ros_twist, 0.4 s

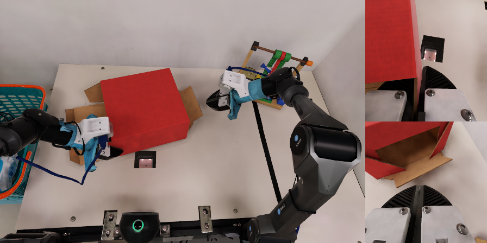R 411 -187 86, 19 66 -73, 97 -25 2, 0. L 255 117 62, 5 -66 -75, -99 -12 4, 4. Camera 2 -1 711, 47 -12 -88, -5 -99 10

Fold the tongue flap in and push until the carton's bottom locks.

right_twist: {linear: {x: 0.017, y: 0.002, z: -0.023}, angular: {x: 0.02, y: 0.00, z: -0.04}}
right_gripper: {position: 0.000}
left_twist: {linear: {x: 0.000, y: 0.000, z: 0.000}, angular: {x: 0.00, y: 0.00, z: 0.00}}
left_gripper: {position: 0.000}
